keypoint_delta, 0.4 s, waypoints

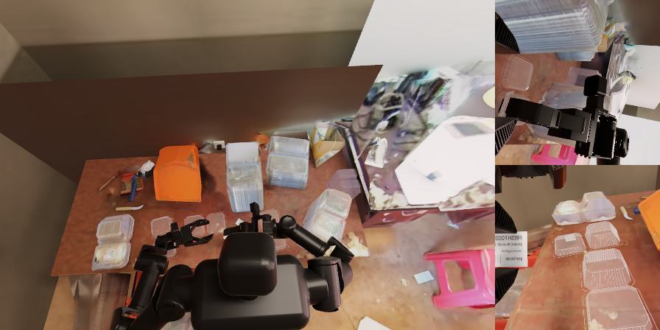R -126 1264 304, -85 53 -5, 53 84 -4, 37. L -204 1213 319, 91 24 35, 38 -12 -92, 66. Camera 1497, -2 87 49, 100 2 0

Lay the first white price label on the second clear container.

R503488521489438499456438502 L500507535498468450539454454
